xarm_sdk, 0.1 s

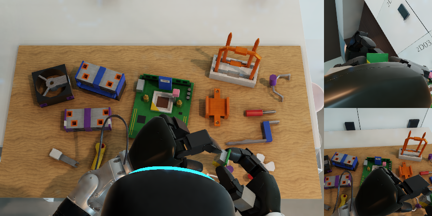R 197 -85 160, 50 71 50, 84 -25 -48, 35, tips -31 62 136, -30 104 127, -56 40 57. L 196 -55 175, 8 -87 -49, 33 -44 83, 49, tips 6 55 133, 7 112 136, 43 42 57. Camera 0 0 859, 38 4 -92, 9 -100 -1
right.set_servo_cartesian([196.9, -84.9, 160.4, -43.5, -46.3, -72.3])
right.set_gripper_position(313)
right.move_thumb(-30.8, 62.2, 135.8)
right.move_index(-30.4, 103.7, 127.4)
right.move_middle(-56.3, 40.4, 56.8)
left.set_servo_cartesian([196.0, -54.8, 175.5, 120.5, 14.6, 13.7])
left.set_gripper_position(435)
left.move_thumb(5.7, 54.7, 133.0)
left.move_index(6.8, 111.5, 136.4)
left.move_middle(43.5, 42.1, 57.1)

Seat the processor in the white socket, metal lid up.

right.set_servo_cartesian([197.1, -85.0, 160.4, -43.5, -46.3, -72.3])
right.set_gripper_position(0)
right.move_index(-30.5, 104.0, 127.5)
left.set_servo_cartesian([195.5, -56.1, 176.9, 120.1, 14.8, 13.5])
left.set_gripper_position(487)
left.move_thumb(5.5, 55.4, 133.0)
left.move_index(6.7, 111.1, 136.3)
